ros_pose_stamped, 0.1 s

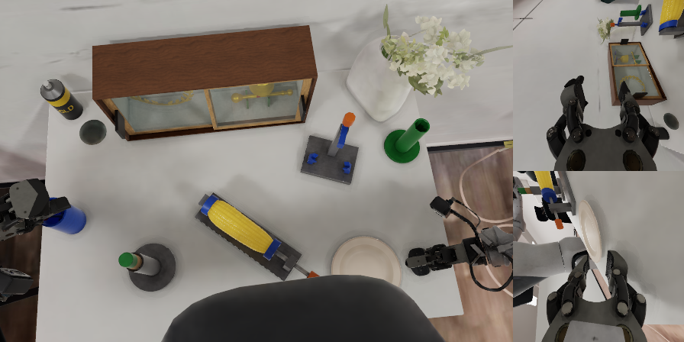R 229 -329 29, -7 89 -45, 4 -45 -89, 30. L 368 325 300, 34 -94 0, 0 0 -100, 60. Camera 188 12 975, 28 -3 -96, -9 -100 0
right_pose: {position: {x: 0.2288, y: -0.3291, z: 0.0289}, orientation: {x: -0.852, y: -0.035, z: 0.018, w: 0.523}}
right_gripper: {position: 0.0303}
left_pose: {position: {x: 0.3682, y: 0.3249, z: 0.2999}, orientation: {x: -0.124, y: 0.697, z: -0.696, w: 0.121}}
left_gripper: {position: 0.0599}

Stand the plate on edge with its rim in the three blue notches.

right_pose: {position: {x: 0.2277, y: -0.3197, z: 0.0221}, orientation: {x: -0.850, y: -0.037, z: 0.020, w: 0.524}}
right_gripper: {position: 0.0299}
left_pose: {position: {x: 0.3683, y: 0.3250, z: 0.2998}, orientation: {x: -0.124, y: 0.697, z: -0.696, w: 0.121}}
left_gripper: {position: 0.0602}
